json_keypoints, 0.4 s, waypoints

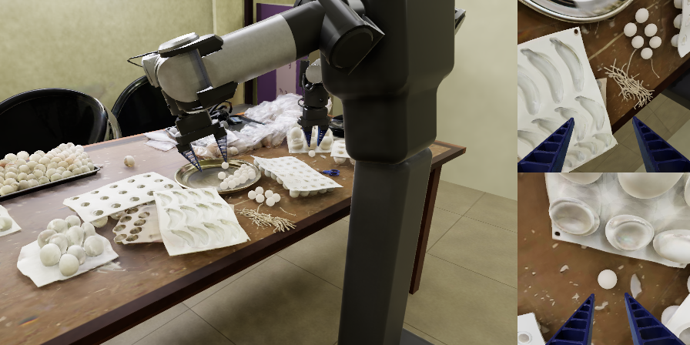R 397 -310 54, 12 -7 -99, -50 -87 0, 35. L 313 262 157, -22 -26 -94, -60 -72 34, 69. Camera -464 896 543, 64 -67 -38, -72 -69 0
{"right": {"points": [382.3, -301.4, 172.7, 410.7, -286.3, 53.8, 383.0, -334.2, 54.0]}, "left": {"points": [339.4, 293.1, 269.3, 286.2, 229.5, 171.8, 340.0, 293.6, 141.3]}}

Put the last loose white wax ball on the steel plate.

{"right": {"points": [387.2, -301.9, 137.3, 416.0, -286.5, 18.4, 387.4, -335.4, 18.6]}, "left": {"points": [339.1, 293.1, 269.4, 285.6, 229.1, 172.0, 340.0, 294.1, 141.2]}}
